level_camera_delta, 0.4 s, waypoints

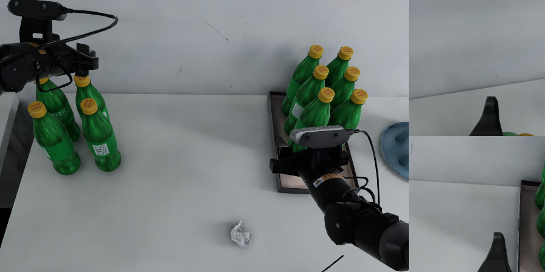R 204 557 371, -15 42 90, 99 2 16, 54. L -218 458 486, 16 62 77, 98 -4 -18, 53. Camera 721, 4 83 56, 100 -5 0

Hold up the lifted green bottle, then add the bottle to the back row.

R559456510527522499498 L489490441486499506501
